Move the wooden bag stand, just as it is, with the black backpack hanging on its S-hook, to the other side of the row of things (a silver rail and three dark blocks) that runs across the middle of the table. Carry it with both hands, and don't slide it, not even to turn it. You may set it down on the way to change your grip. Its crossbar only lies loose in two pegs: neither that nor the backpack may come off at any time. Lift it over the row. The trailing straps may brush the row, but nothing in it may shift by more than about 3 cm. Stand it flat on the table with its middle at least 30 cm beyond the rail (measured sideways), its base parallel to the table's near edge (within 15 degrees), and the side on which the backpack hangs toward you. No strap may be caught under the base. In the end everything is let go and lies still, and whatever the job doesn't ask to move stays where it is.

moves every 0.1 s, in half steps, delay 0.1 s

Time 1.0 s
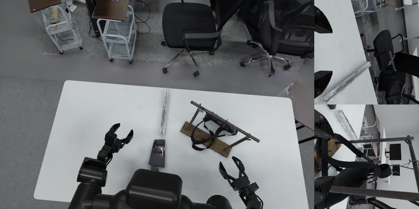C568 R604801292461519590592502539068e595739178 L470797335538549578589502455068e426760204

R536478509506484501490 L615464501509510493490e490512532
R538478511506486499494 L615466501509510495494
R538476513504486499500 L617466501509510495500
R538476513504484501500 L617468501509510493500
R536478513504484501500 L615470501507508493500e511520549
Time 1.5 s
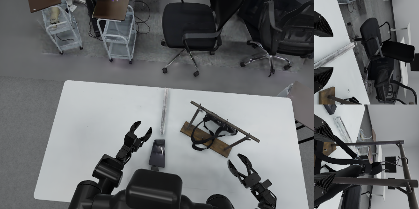C568 R612795294448514584585501553058e603740186 L498789336546541579586501449058e430763211

R537478515504486501500 L615468501509508493500e510520555
R535478515504486501500 L615466501509510495500
R535480515504486501500 L615468501509510493500
R535480517504486501500 L615466501509510493500e535518558
R533482519504486501500 L613470502507508495500e530514564
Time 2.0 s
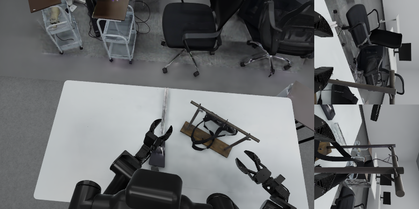C568 R619790296436510576577500564058e609742197 L526781336553532578583500444058e438768222

R531482520502486502500 L611468502507510495500
R529484522503488504500 L609468502507510493500
R523486519505490503500 L587476503507506495500
R517490518504492501500 L571482502506504497500e520502554
R510494513 L543490502e498500553
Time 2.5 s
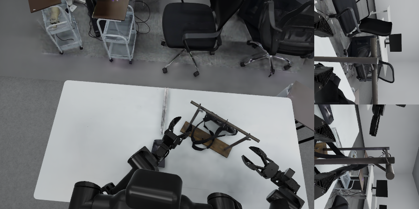C568 R625786300428507569569500573058e613744209 L549775337559526577579499439058e446770233

R507496509 L523490503
L508496501
L504500499e494500511
Le493500509
hold
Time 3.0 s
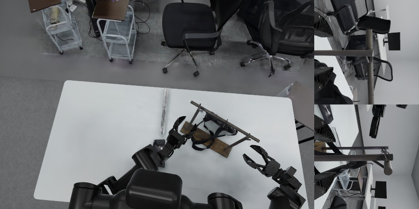C568 R626786301428506569569500573058e613744212 L552773337560525576579500438058e446770239

hold
hold
R496500503 L504502501
R495502505 L507504505
R482504517 L519506519e498496541
R472506528 L529510530e504494556
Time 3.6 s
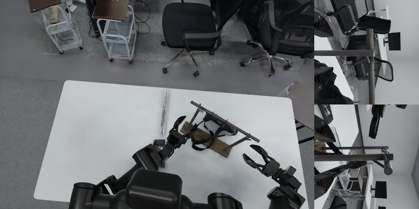C568 R625786303428507569569500572058e613744212 L554775338560525576579499438058e447770243

R459504538 L533512544
R454506543 L539514547
R455504539500498502491 L539512545500502498491e523488557
R459502534500498502491 L532510542500502500491e513484561
R473500522500500500480 L517506532502500502479
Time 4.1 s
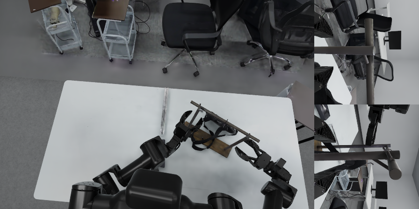C568 R616788311428507569569500573054e612746212 L562778348560525576578499438054e451768253

R484500512500500500484 L510502515500500500484
R492502503500500500460 L505502505500500500460e495494521
R496502501500500500460 L502498502500500500460e491494520
R498502500500500502470 L500498502502500500470
R498502500500500502485 L500498500500500500485
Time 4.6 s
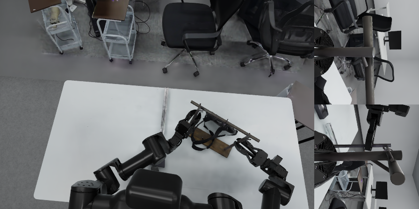C568 R614787314428507569569500573016e612746212 L564779351560525576578500438016e451766260

R498500500500500500485 L500498500500500500485
R498502498500500500485 L500498500500500500485
hold
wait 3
R498494498 L502494500
R498488498 L502488500
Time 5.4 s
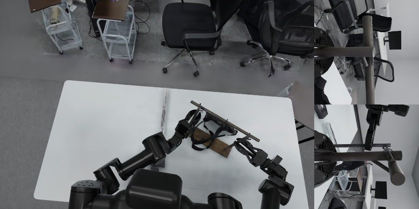C568 R614787314428506569569500572016e612745211 L564779351560525576578500438016e451766261

R498460500 L502458502
R501432504 L503430504e490486542
R497402508 L504400514e491478560
R491394509502502500490 L503386522504504497490
R482408513504506497490 L503400534504508497490
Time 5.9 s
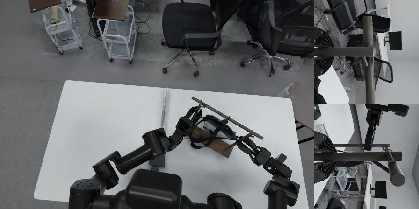C568 R613772315429507570570502571016e616738204 L563764353560527575578500437016e450762269

R474428516504508497490 L501420546504508497490
R464458517502510500490 L502452558502510498490e487462565
R456476519502512500490 L504472566502512498490e482456567
R448490520500514500490 L504482572504514499490
R446492520500516500490 L504486572504512499490
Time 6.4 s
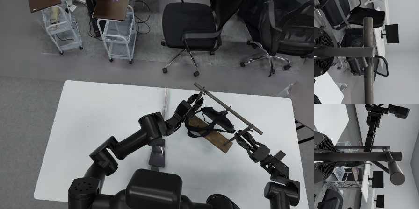C568 R607764319437507578578501563016e616731195 L564755365567526570572500431016e448755282

R444490518502516500490 L506486568502512498490
R442488517502516500490 L509484563502514498490e497454551
R441490513502516500490 L512484557502514498490e499450549
R439490509502514500490 L514484553504514499490
R440492507502516502490 L515486544502514500490
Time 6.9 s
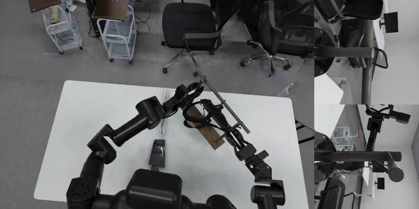C568 R595763324452507587588500548016e611732188 L566755380575526561563500422015e448745293

R440490505502516502490 L516486538502514498490
R439490501502516502490 L518484530502514498490
R441490498502516502490 L522484523502514498490e516458528
R441492495502516502490 L524484515502514498490e514460526
R440490491500516502490 L525486506504514499490
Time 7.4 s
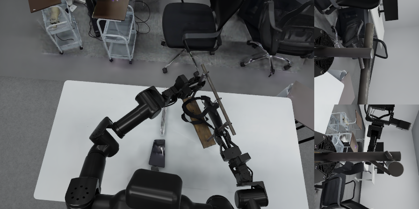C568 R581763324469507595595500531016e603735181 L570754387583526549551499414015e452737299

R443490484500518502490 L528488496502514500490
R445488482502518502490 L529486488502516498490
R446490478502518502490 L529486478502516498490
R448490473502516502490 L530488471502514498490e505482509
R453490468503516504490 L531490463502514498490e501484510
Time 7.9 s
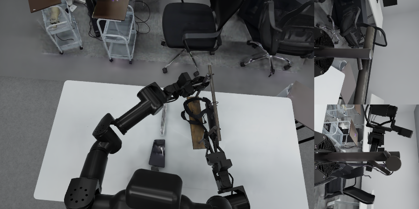C568 R569763319485507599599499515016e593736174 L576754384589525539540499408015e455732301

R457492468501516504490 L528490457502514500490
R465494469500514502490 L524492458500512500490
R470496472500510502490 L523492460500510498490
R479524479502506502490 L517518467502508498490
R484550484502504502490 L512546474502506498490
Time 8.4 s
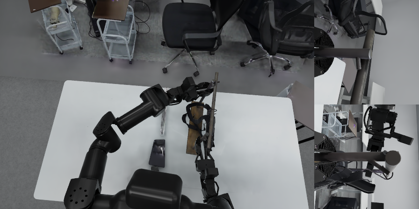C568 R561764312496506600600500504016e583736169 L581755374592525530531500405015e456732302

R493552491 L506550485
R497536496 L505534493
R500514500 L506508497
L504496499e501492504
R500494502 L504490499e501490506
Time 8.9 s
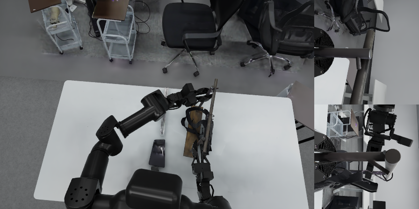C568 R560773310498507600600500502016e580738169 L582765372592526530531500405015e457735300

R500492502 L504488499
R500494502 L504488501
R500494502 L504488501
R500494502 L504490499
R500496502 L502492500
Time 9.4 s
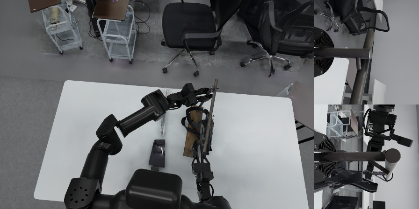C568 R560773310497506600600500503016e580738169 L582764372592526530531500405015e457734300

L502494500
L502496500
hold
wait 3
R494508503 L494510501
R488518504500502500490 L488522502
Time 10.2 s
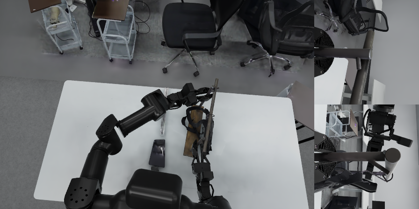C568 R560772311497506600600500503016e580740170 L582763373592524530531500405015e456734300

R473530506 L472538504
R463536507e493526519 L459548508
R457536510e500528524 L453548509
R455532511 L451544511
R461528508 L457540508
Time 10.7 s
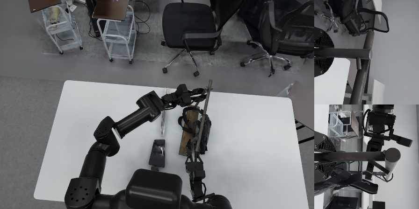C568 R551780313498506600600500502016e578745174 L574770375593524529530500405015e453737299

R467524507 L461536508
R477522505e507516519 L471532506
R482518503e517512520 L477530505
R490518501 L486528502
R494518501 L490528501
